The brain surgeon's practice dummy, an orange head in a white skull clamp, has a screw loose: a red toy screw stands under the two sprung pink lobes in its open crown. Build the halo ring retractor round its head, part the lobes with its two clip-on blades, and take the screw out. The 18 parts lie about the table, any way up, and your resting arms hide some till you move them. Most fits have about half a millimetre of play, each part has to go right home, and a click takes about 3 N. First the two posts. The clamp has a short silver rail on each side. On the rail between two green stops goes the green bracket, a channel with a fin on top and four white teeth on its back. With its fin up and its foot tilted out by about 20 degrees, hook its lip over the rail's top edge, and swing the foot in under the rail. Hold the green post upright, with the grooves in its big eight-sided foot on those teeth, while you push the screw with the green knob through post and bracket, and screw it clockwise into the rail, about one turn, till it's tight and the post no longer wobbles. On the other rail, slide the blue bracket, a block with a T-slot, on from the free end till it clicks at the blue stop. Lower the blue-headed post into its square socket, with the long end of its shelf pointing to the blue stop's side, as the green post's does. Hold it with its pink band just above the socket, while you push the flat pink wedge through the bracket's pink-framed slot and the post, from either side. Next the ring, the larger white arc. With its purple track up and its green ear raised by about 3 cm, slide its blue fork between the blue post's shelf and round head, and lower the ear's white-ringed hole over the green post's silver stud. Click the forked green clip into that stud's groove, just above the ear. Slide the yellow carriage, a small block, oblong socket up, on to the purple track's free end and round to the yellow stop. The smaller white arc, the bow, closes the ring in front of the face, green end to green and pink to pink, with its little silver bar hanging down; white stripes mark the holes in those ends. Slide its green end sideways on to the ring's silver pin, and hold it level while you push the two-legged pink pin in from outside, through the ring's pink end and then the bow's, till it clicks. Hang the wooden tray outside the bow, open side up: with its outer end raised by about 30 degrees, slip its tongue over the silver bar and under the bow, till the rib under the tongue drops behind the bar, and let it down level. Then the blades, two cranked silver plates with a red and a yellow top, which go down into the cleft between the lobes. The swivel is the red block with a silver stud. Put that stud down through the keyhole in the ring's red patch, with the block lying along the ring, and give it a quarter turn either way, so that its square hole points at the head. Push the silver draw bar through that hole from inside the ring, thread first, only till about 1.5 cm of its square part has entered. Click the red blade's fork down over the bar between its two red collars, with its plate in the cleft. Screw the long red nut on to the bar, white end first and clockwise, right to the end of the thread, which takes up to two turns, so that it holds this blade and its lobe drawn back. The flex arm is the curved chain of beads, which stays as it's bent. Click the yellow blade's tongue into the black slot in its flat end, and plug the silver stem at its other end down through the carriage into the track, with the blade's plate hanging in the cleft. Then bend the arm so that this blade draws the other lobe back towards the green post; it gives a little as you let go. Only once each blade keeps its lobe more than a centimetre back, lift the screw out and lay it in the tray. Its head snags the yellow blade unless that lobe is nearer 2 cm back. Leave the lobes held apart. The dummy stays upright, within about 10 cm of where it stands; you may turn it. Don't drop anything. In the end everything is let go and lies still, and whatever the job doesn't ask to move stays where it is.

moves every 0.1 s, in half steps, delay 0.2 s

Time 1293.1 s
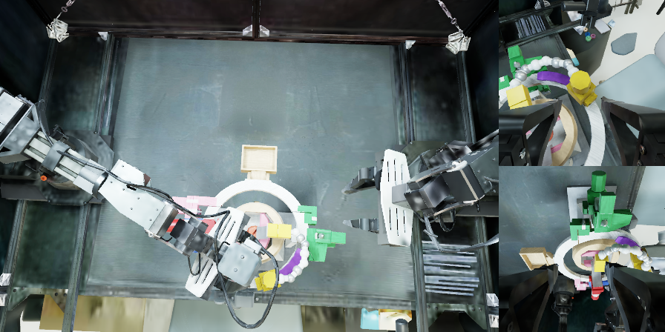C575 R543671276455589500508504600048 L501680247561573468544503590044

R419536462501500494500 L360500545514474539500
R407542460499502494500 L365498556514470535500
R405546462 L369498565517468533500
R422540470 L384500563517470529500
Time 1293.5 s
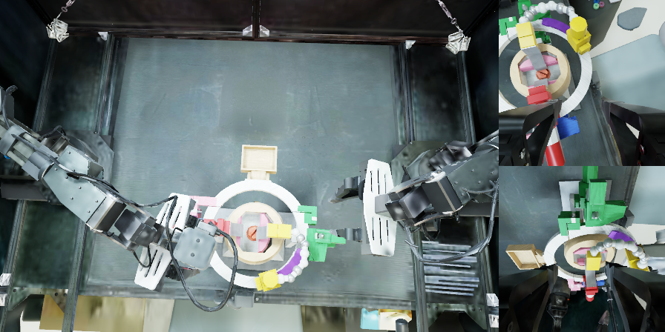C575 R534674271456590498508506600048 L475675255546586481525508596044

R439536477501500496500 L399502558516474525500
R460532487 L427506544515480519500
R473526493 L448510534512486514500
R481524495 L472514520510492510500
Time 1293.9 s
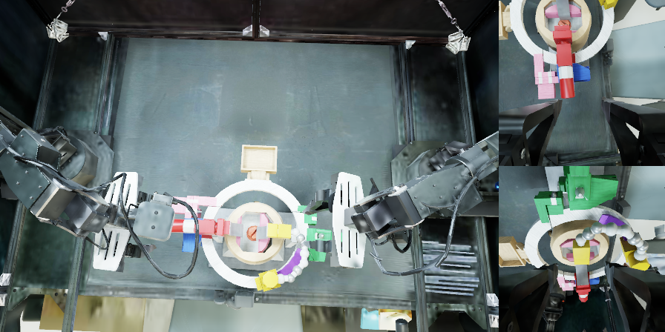C575 R525677267456590497508507599048 L457672265537593493507504600044

R483524495505502497500 L488516508507498507500
R483524495505502495500 L497518504507500505500
R483524495505500497500 L498520502507500505500
R485524495 L498520502507500505500
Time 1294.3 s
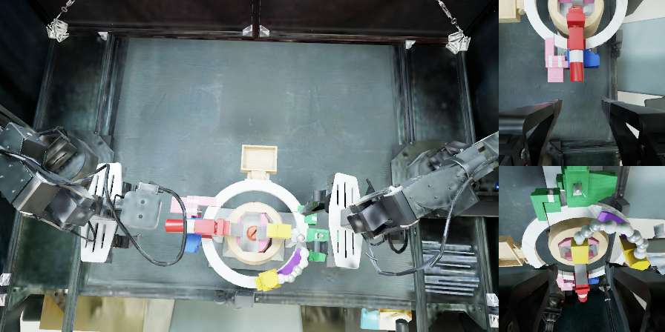C575 R525677267456590497508507599048 L454671268535594496504503600044

R485524495505500495500 L498518500505500505500
R486524498505502495500 L500518500505500505500
R486524498505502495500 L500518500505500505500
R487524496 L500518500505500505500
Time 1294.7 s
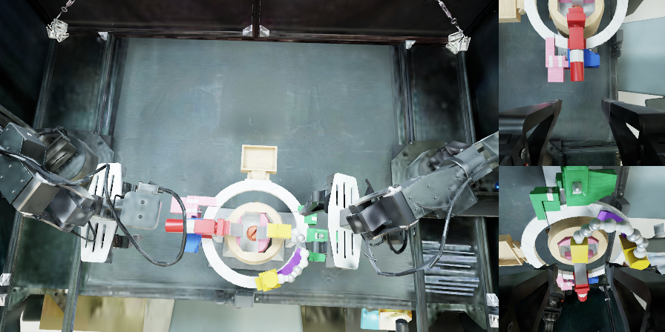C575 R525677267456590497508507599048 L454672268535594496504502600044

R485524495 L500518500505500505500
R485524495 L500518500505500505500
R485526495 L500516500505500505500
R485524495 L500514500
R485524495 L500510498
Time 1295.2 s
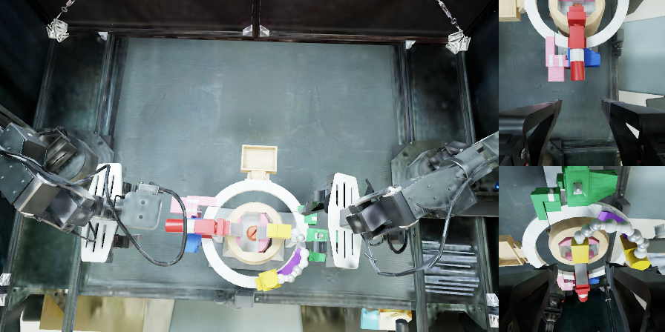C575 R525677267456590497508507599048 L454672268534594497504502600044

R485524495 L500508498
R484524497 L502506498
R485524495 L502506498
R488518498 L502506498
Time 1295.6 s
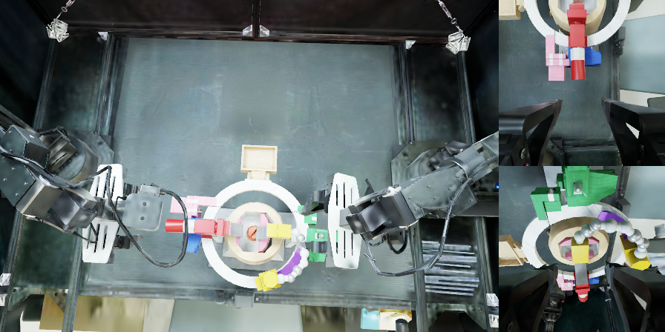C575 R524677267457590497508507599048 L453673268534594498504501600044

R490514496 L500506498
R490514498 L500506498
R490514496 L500504500
R490514498 L502504498
R490514498 L502504498
R494510499
